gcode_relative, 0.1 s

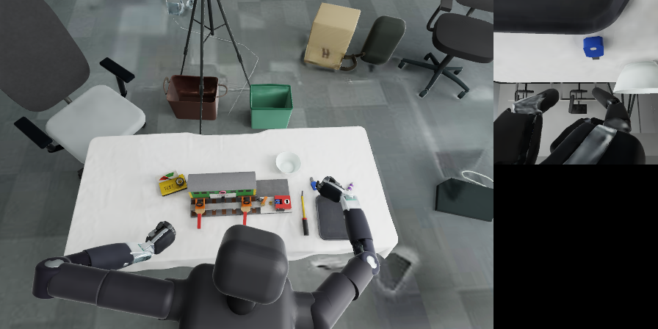R 513 -333 70, 84 12 -53, -14 99 0, 40, tips 17 11 127, 21 80 147, 6 39 86, -11 34 83, -29 33 81. L 248 308 131, 79 23 -57, 29 -96 0, 27, tips -35 10 128, -33 69 144, -11 34 85, 6 36 82, 22 39 80. Camera -10 -12 1197, 46 2 -89, 7 -100 2

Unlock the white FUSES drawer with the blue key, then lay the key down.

T1 G91 G1 X-0.3 Y1.3 Z0.4 A0.1 B0.0 C0.2 S48.4
T2 G91 G1 X0.0 Y0.0 Z0.0 A0.0 B0.0 C0.0 S34.2
